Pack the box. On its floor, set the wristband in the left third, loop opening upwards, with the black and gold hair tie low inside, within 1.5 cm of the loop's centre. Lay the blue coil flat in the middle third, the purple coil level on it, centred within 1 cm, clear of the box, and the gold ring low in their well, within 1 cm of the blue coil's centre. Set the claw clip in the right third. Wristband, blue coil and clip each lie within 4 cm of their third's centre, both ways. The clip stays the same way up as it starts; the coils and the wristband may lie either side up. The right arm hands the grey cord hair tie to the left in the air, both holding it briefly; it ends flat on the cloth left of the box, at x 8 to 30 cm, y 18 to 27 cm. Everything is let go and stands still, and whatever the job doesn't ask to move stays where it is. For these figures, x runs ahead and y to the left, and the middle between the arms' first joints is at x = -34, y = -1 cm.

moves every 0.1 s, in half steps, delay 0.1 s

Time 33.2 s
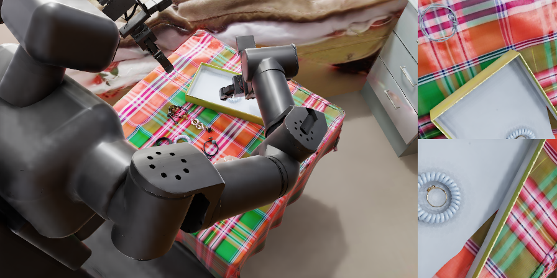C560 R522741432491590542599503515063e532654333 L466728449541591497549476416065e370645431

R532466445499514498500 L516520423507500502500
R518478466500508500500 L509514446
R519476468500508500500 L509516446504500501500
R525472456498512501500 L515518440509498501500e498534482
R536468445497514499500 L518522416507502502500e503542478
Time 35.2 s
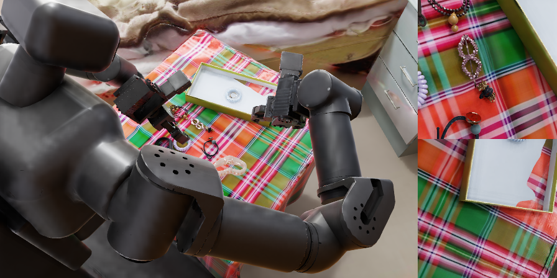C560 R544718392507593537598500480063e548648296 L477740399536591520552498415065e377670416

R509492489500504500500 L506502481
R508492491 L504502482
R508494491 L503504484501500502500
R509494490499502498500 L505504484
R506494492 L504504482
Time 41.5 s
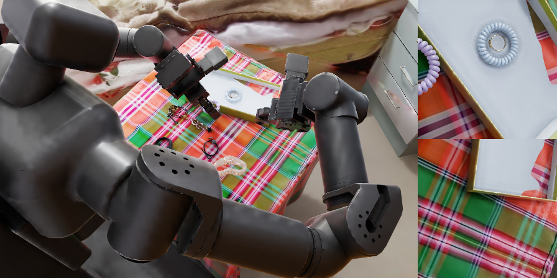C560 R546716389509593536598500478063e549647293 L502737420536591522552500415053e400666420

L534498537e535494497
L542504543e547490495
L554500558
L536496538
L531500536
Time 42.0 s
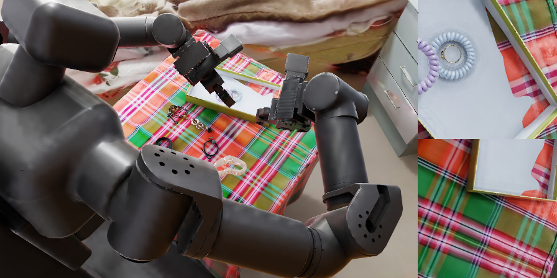C560 R546716389509593536598500478063e549647293 L512737431536591522553500415053e411663420

L535510535
L535508541
L524504526
L510516511
L505524502
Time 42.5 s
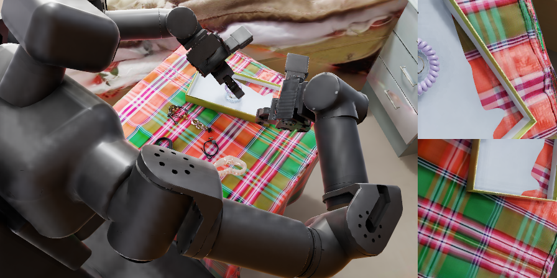C560 R546716389509593536598500478063e549647293 L519738438536590522553500415053e419658420

L503528501
L502522499
L499518498
L501516496
L501518496
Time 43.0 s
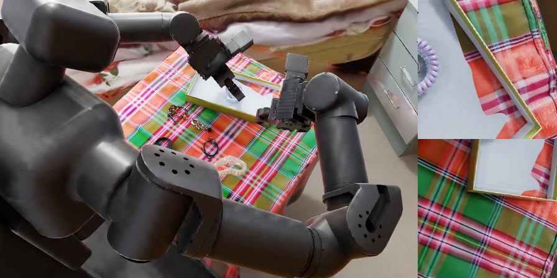C560 R546716389509593536598500478063e549647293 L519743439536590522553500415053e421659419

L501514496
L499512496
L501514497
L501512496500502500514
L499508496500502500509
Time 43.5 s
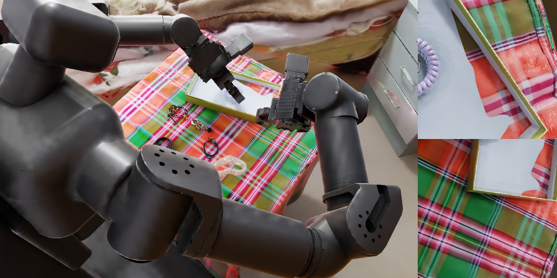C560 R546716389509593536598500478063e549647293 L519745439536590522553500415054e421659418

L499504498500500500506
L498504501
L498504501
hold
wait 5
L499484498
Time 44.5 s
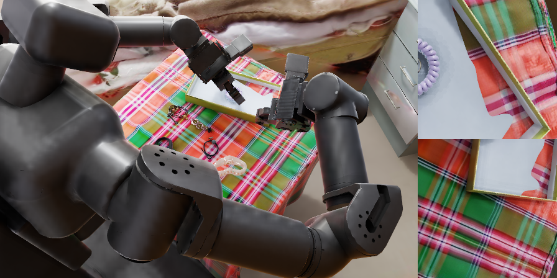C560 R546716389509593536598500478063e549647293 L519746439537590522552500415061e421659418

L499468498
L499454492500516500472
L497448491500532500472
L487460479500536500477
L477474470502536499491
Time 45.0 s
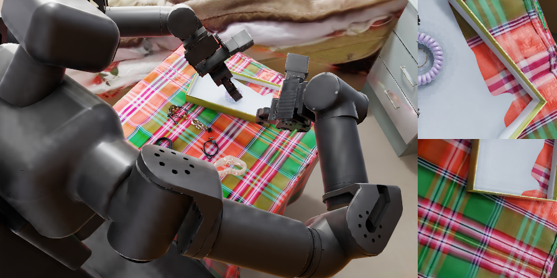C560 R546716389509593536598500478063e549647293 L518738436539591516540499408039e419656422

L471490459502536499500
L471492459502536499500
L469496458501536502500
L469496460501536502500
L471498459502536499500
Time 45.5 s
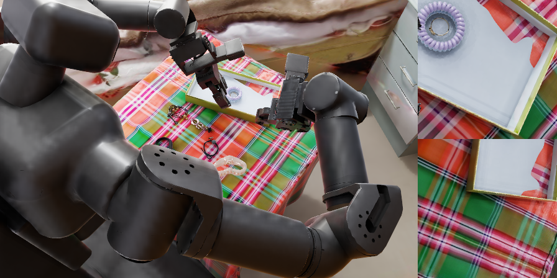C560 R546716389509593536598500478063e549647293 L512736425542591503509499400034e412652427

L471498459502536499500
L471502457502536499500
L471502459502536499500
L480502477501522502500
L483502482503518501500
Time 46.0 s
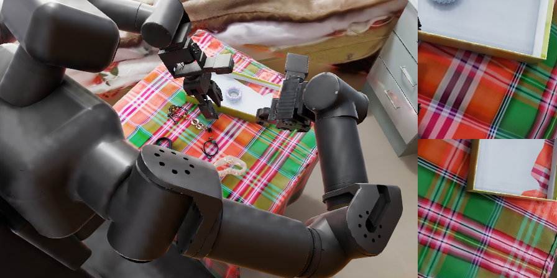C560 R546716389509593536598500478063e549647293 L505737414541590490478499402034e407648430

L484502478502522499500e491500503
L482506472500522500500e490500501
L489506485500512500500
L492504488500510500500
L492504490500512500500
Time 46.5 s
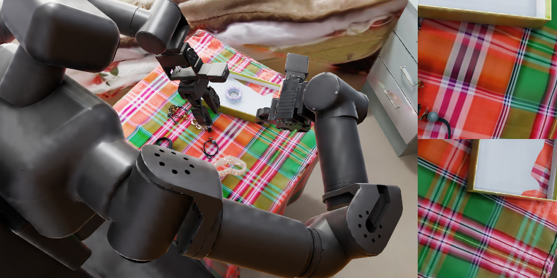C560 R546716389509593536598500478063e549647293 L502738409540591485464500407034e405648431

L490504489500512500500
L490504491500510500500
L492504490500510500500
L493504492502510499500
L493504492502508499500
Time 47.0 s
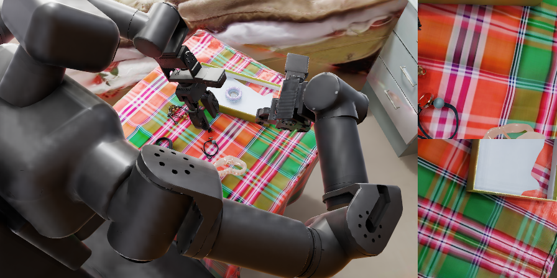C560 R546716389509593536598500478063e549647293 L500739405538590481455500411034e405647431

L494502496
hold
hold
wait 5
L500516500
L498534501
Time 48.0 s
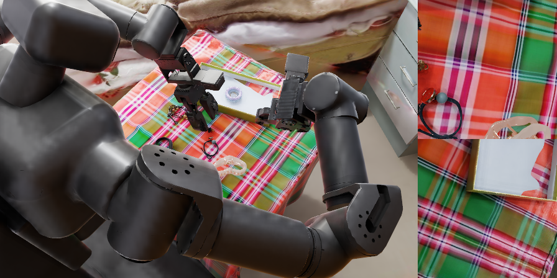C560 R546716389509593536598500478063e549647293 L499740405538590480453501412034e404646432

L495540498
L497534492
L501522496
L501518496
L501510496499500503472
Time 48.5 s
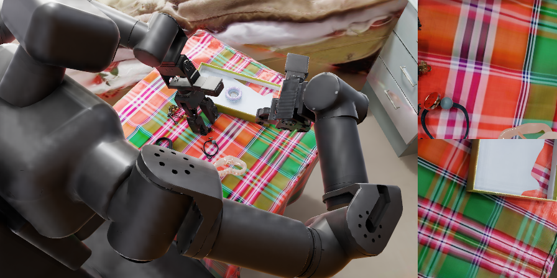C560 R546716389509593536598500478063e549647293 L499747405538590480453501412034e405649430

L501504496499500503472
L501502497500500500479
L501500497500500500492
L501500497500500500492
L499502498500500500492
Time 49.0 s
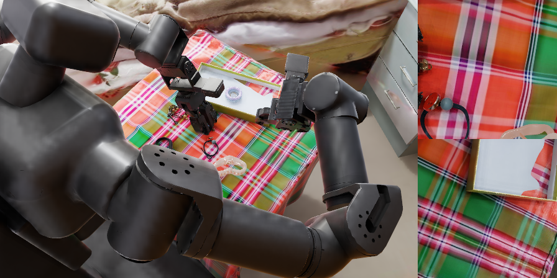C560 R546716389509593536598500478063e549647293 L499748405537591480453500412014e405649430

L499492498
L499484496
L500470500
L503458501
L505450502
L504448501
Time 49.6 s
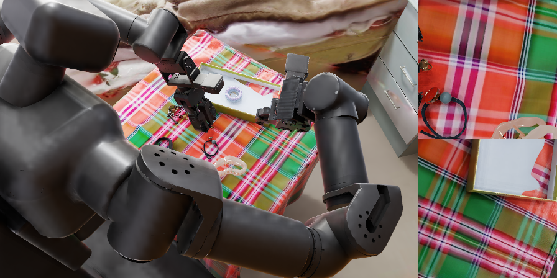C560 R546716389509593536598500478063e549647293 L498742404537591480452500412014e405647431

L503466501
L503486501
hold
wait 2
L501496521498502501490
L502490542498504501490
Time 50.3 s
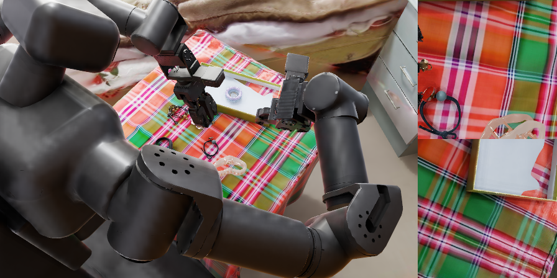C560 R546716389509593536598500478063e549647293 L499736405537591480452500412014e404645432

L505488570502506499490
L505490576502508499490
L504494568
L502498569503504501490
L502500569502508499490
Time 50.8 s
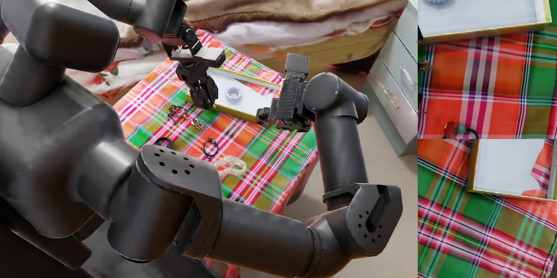C560 R546716389509593536598500478063e549647293 L500734419536590477447499415014e403639434

L505500576502506499490
L504504573502506499490
L506506574502508499490
L505508570501508502490
L504522556503506501490
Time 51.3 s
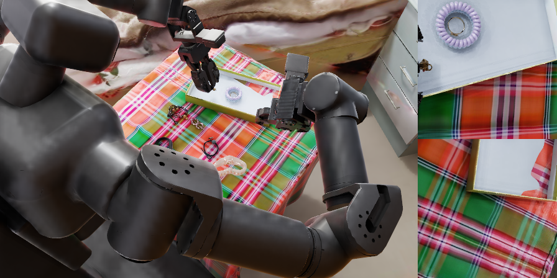C560 R546716389509593536598500478063e549647293 L500734437534590474441499419014e406638434

L504534537502506499490e521528487
L500538519e518532485
L501534508
L504526501500502500490
L502522495
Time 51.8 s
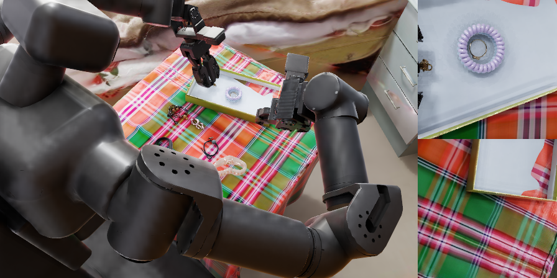C560 R546716389509593536598500478063e549647293 L501741445533591474439500421014e410643432

L501516496
L499516496
L501516497
L501516497
L501514497
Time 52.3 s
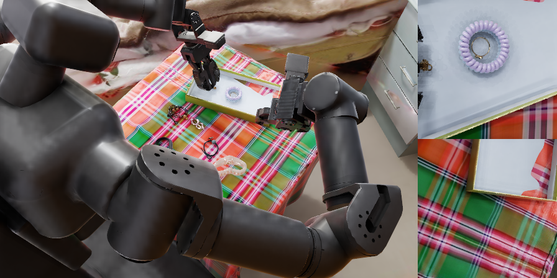C560 R546716389509593536598500478063e549647293 L501745445533591474439500421014e412645430

L501514497
L501510496500502500514
L501506496500502500512
L501502497500502500510
hold
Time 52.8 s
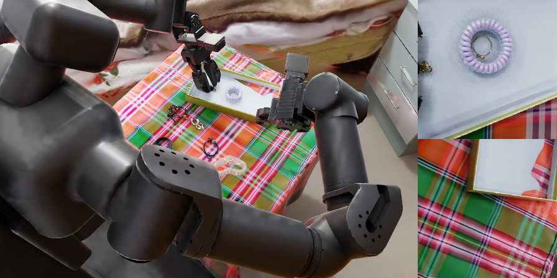C560 R546716389509593536598500478063e549647293 L501747445533591474438500421022e413646430

L501502496
L501502496
L501502497
L499502498
L501502497
L501502496
L501502496
L499502496
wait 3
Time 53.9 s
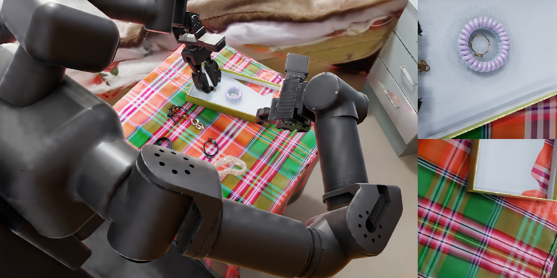C560 R546716389509593536598500478063e549647293 L501747444533591474438500422024e412645430

hold
L497484499
L497466497
L488456479501496502540
L476460455503494503540
L482472460501498502538
L479484457501498502520
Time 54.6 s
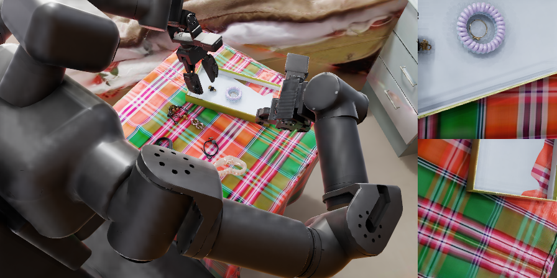C560 R546716389509593536598500478063e549647293 L497740439531592476440499420057e406641433

L468492450503496503509
L462492433501496504500
L476492455
L477494457501498502500
L469496447501496504500
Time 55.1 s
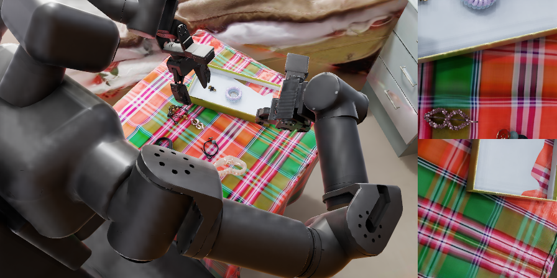C560 R546716389509593536598500478063e549647293 L490739428530593479442500418071e398640435

L462498431501496504500e471520495
L476498453e477520495
L476500453499496503500
L470498449501494504500
L462498431501496504500
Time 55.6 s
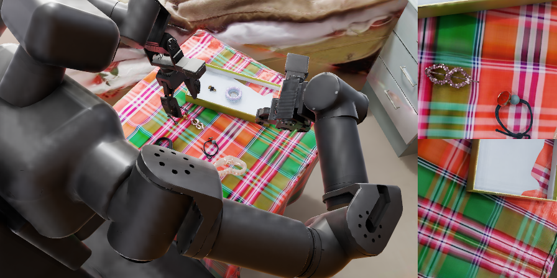C560 R546716389509593536598500478063e549647293 L482739416528594482446500416071e393643434

L475498451
L475502451499498503500
L467502448501494504500
L462504433499496504500
L475502451
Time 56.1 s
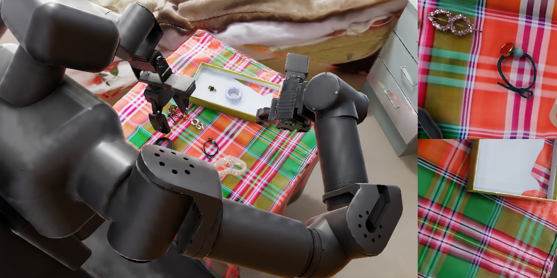C560 R546716389509593536598500478063e549647293 L474739402525596485449500414071e390647433

L481504462501498502500
L481504469
L483504462499498503500
L487504468
L491502474
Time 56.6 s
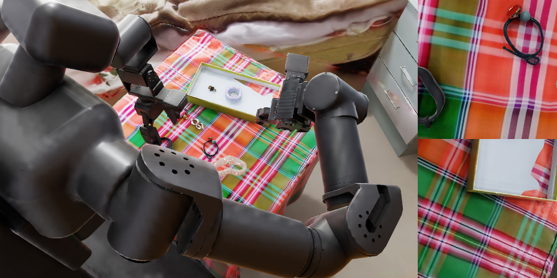C560 R546716389509593536598500478063e549647293 L468741394524596487451500413071e389652430

L493502479499498503500
L494502483
L496500482e508490506
L495500485e507486508
L494502489
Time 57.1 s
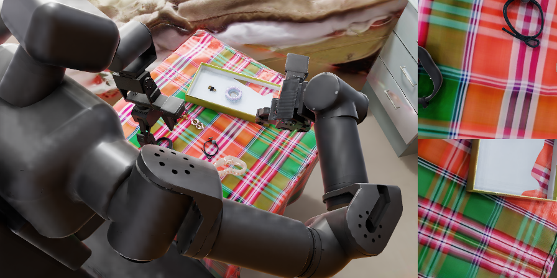C560 R546716389509593536598500478063e549647293 L466741389523596487452499412071e389654429

L496502493
L496500493
hold
Le506494504
Le508494504
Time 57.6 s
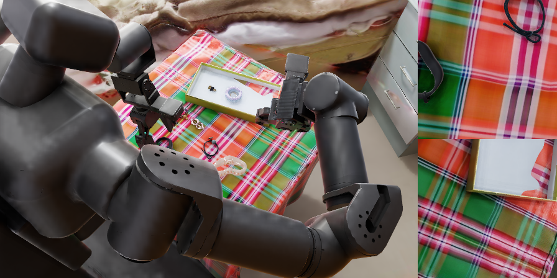C560 R546716389509593536598500478063e549647293 L465742388523596487452499412071e389653430

hold
hold
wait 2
L502518499
L500536500502498499500
L497538497
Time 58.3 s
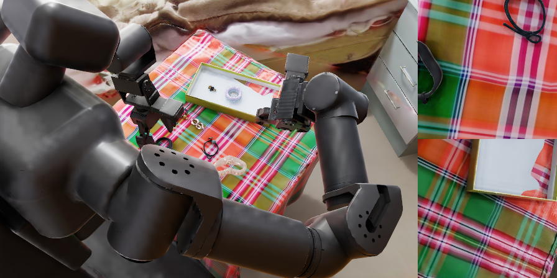C560 R546716389509593536598500478063e549647293 L465742389523596487452500412071e390653430

L497532492
L502522495
L501516496
L501508496498502501476e509496501
L501504496500502500476e508494504
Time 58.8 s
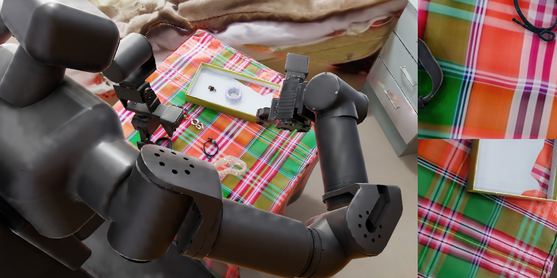C560 R546716389509593536598500478063e549647293 L465750389523597488453500412070e390655429

L502500499500502500480
L502498495500500500488
L503498497500500500488
L502500495500500500488
L503492497
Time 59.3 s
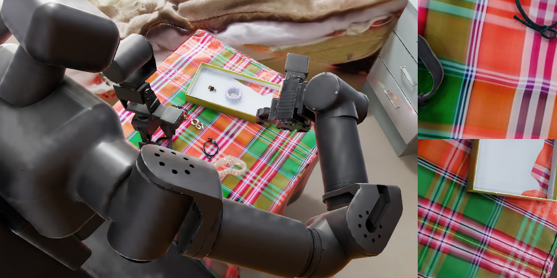C560 R546716389509593536598500478063e549647293 L465750389523597488453500412060e390654429

L501484497
L503468497
L504456499
L504450501
L505448502
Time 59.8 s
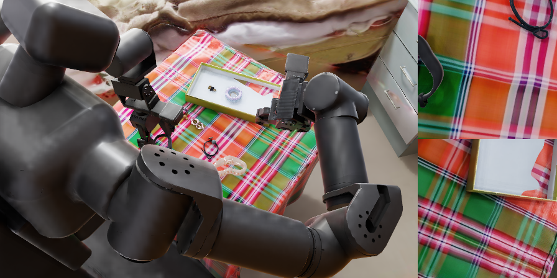C560 R546716389509593536598500478063e549647293 L464744388522597488453500412060e390653430

L505468502
L507486502e504486507
Le504490505
hold
hold
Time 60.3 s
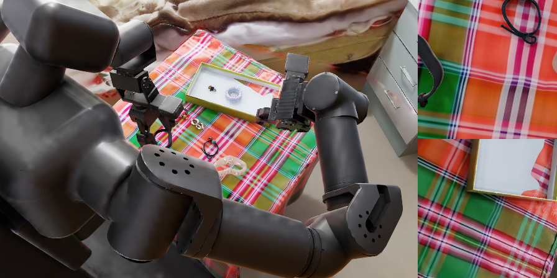C560 R546716389509593536598500478063e549647293 L465738388523597488453500412060e391650431

hold
L513496519500494500490
L526492538500488500490
L540488556499484498490
L545488558499482498490
L543490559502482499490
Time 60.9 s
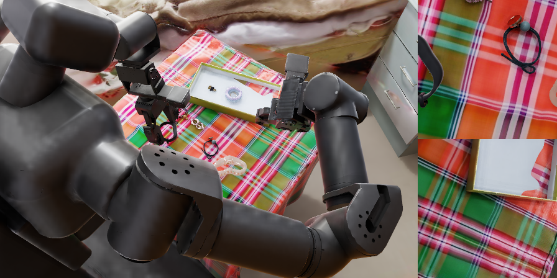C560 R546716389509593536598500478063e549647293 L470738396523597489461499408060e392648432

L542492555500482500490
L543494557500480500490e523484505
L545494563499480498490e523482505
L528494539499488498490
L526498540502488499490
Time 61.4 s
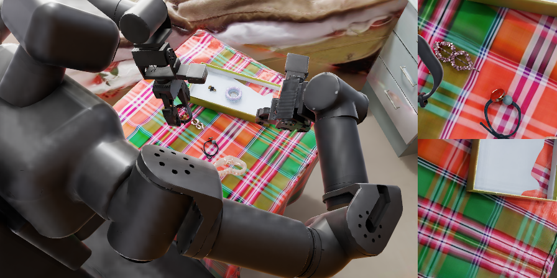C560 R546716389509593536598500478063e549647293 L479736410525597493475499403060e397646433

L535498547500484500490
L545496563500480500490
L530496538499488498490
L531496536499488498490
L537500547500484500490
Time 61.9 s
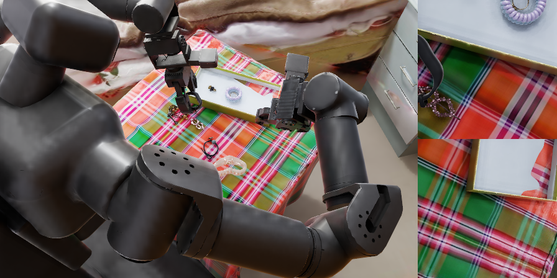C560 R546716389509593536598500478063e549647293 L486736422525597497489500401060e402645433

L547498562502480499490
L531496536499488498490
L529500536499488498490
L536504549500484500490
L545504563502480499490
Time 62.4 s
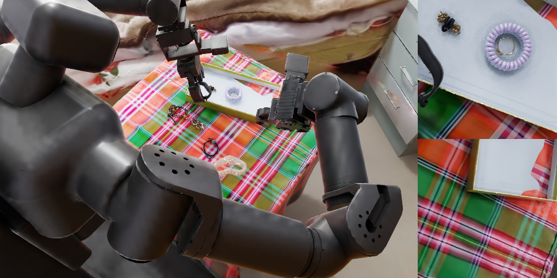C560 R546716389509593536598500478063e549647293 L494737434525597500502499400060e409644431

L532500538502488499490
L524512528500490500490
L524524528499488498490
L522528533500486500490
L510518516500492500490
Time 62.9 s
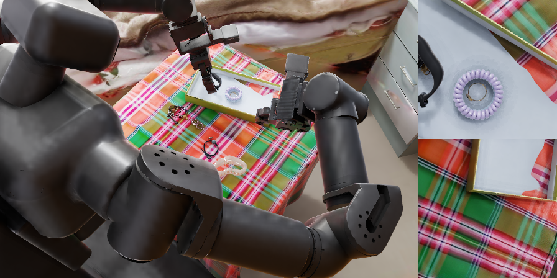C560 R546716389509593536598500478063e549647293 L501740444526597504515500401060e417644428

L504520501500496500490
L501524496500496500490
L501526496
L502520495498498501490
L503516497
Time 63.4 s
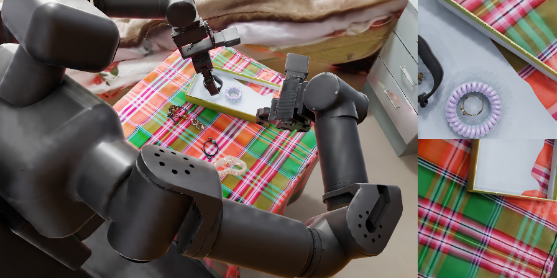C560 R546716389509593536598500478063e549647293 L502745446526597505520500402060e420646426

L501516497
L499516496
L501516496
L501514496
L501508496500500500514
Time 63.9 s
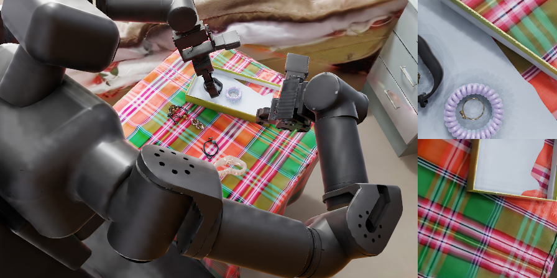C560 R546716389509593536598500478063e549647293 L502748446525597505520500402060e421648425

L501506496500500500509
L501504497500500500506
hold
L501500497
L502500495
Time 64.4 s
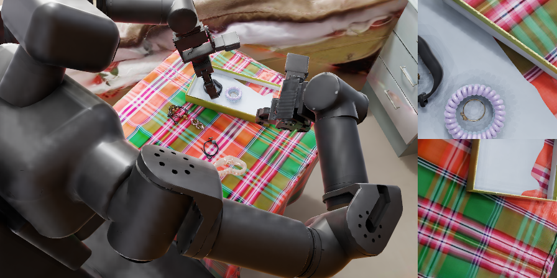C560 R546716389509593536598500478063e548647292 L502749446525597505520500402068e420648425

L502500495
L501502496
L502502495
L501500496
L502500495
L501500497
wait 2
R484510491500518500505 L499486498
R469520483500532500505 L497470499
R454530476500536500500 L479458507501496497500
R452530476502536499500 L460458514502492495500
R452528476501534502500 L442462516501490496492
R454526478501532502500 L441462512498490494492
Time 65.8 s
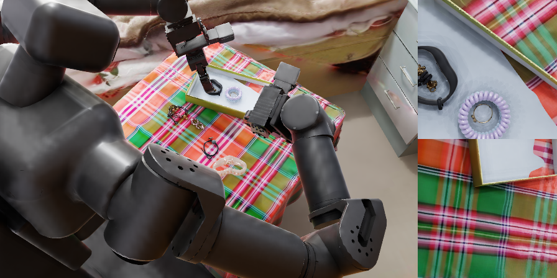C560 R540720385520592533587499451067e545653287 L497741447526596507524501403067e412647429

R466518486500522500500 L455470509501492496493
R461518486501522502500 L453470512501492496500
R465520484502528499500 L448466507501492496500
R464520487501522502500 L452472514501492496500
R461520486501524502500 L453472510501492496500
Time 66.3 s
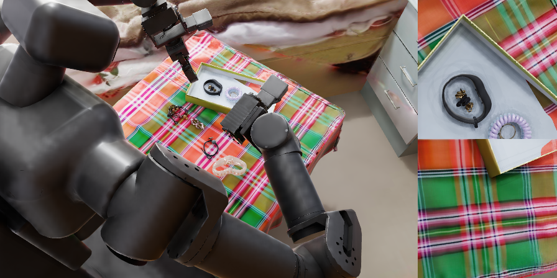C560 R532725381529592528572498431067e541660284 L484733451529595511531501405060e395646433

R463520483502532499500e479526501 L446466510501490496500
R461518484501522502500e490514501 L457474510501492497500
R461520484501522502500 L460474512501492496500e452500495
R465518484502530499500 L458470506501492496500e447500493
R464516487501520502500e536458545 L462478511501494497500
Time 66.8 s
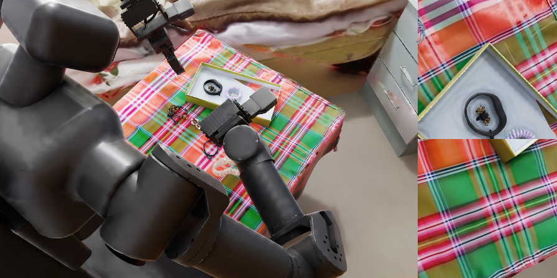C560 R525729377535591521553500415067e538664286 L473726453532594514538500408060e382644433

R476512485499516498500e546438567 L472482505499496498500
R474514486499520498500 L472482505499496498500
R474514486499518496500 L469482508501494497500
R481510487499512498500 L480488505
R486506490499510498500 L485492501
